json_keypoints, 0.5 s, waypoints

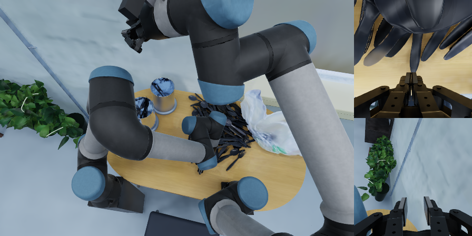R 298 104 670, 49 67 -56, 87 -32 37, 24. L 120 -140 30, -62 18 -76, -27 -96 -1, 2. Camera -109 -30 975, 48 2 -88, 5 -100 1
{"right": {"points": [239.0, 23.0, 736.9, 278.6, 110.6, 661.9, 316.9, 96.4, 678.4]}, "left": {"points": [194.0, -161.9, 121.8, 116.9, -150.5, 29.9, 122.7, -129.6, 30.2]}}

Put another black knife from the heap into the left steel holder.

{"right": {"points": [238.7, 22.8, 737.0, 278.3, 110.6, 662.0, 316.7, 96.3, 678.7]}, "left": {"points": [194.4, -164.1, 124.8, 117.5, -152.2, 33.0, 122.8, -132.9, 33.1]}}
